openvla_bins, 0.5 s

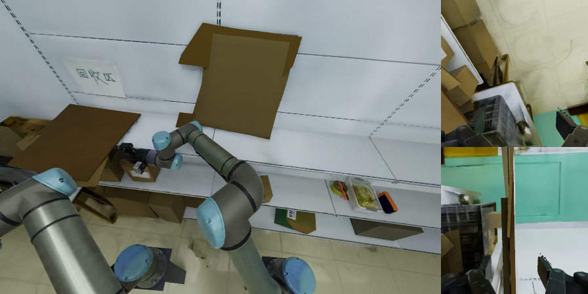R -501 25 820, -98 -14 15, -1 -68 -73, 60. L -671 195 533, -44 39 81, -46 68 -57, 87. Camera 1184, 3 -65 -76

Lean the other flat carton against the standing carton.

123 130 131 131 126 130 175 128 128 128 128 128 128 254
